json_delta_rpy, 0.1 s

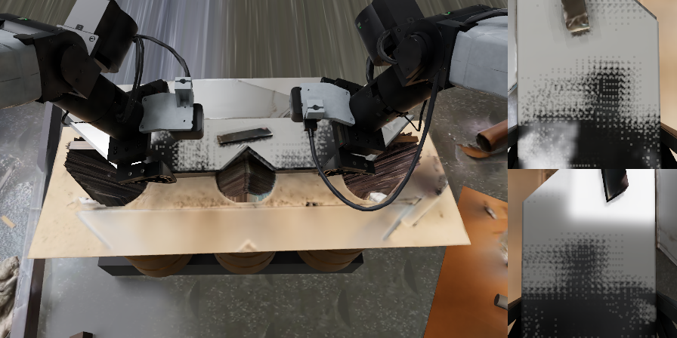R 349 -117 97, 7 44 -90, 99 5 10, 98. L 342 119 94, 11 -43 -90, -99 -3 -10, 98. Camera 48 7 562, 48 -3 -88, -2 -100 3

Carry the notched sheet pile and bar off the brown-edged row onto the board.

{"right": {"position": {"x": -0.4, "y": -0.1, "z": 0.1}, "rotation": {"roll": -0.1, "pitch": 0.2, "yaw": 0.0}, "grip": 0.96}, "left": {"position": {"x": -0.7, "y": 1.0, "z": 0.9}, "rotation": {"roll": 0.0, "pitch": -0.3, "yaw": 0.0}, "grip": 0.96}}
